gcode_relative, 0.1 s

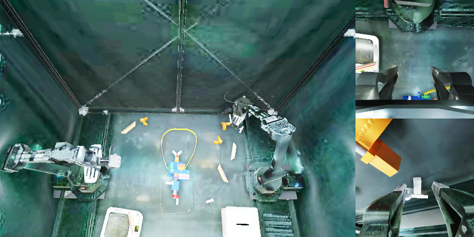R 330 -377 24, -23 -18 -96, 84 -53 -10, 33. L 2 336 276, 1 -9 -100, 100 2 1, 51. Camera -226 20 1231, 44 -2 -90, 1 -100 2

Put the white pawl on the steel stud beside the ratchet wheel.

T1 G91 G1 X-0.1 Y0.0 Z-2.4 A0.0 B0.0 C0.0 S33.0
T2 G91 G1 X0.0 Y0.0 Z0.0 A0.0 B0.0 C0.0 S52.2
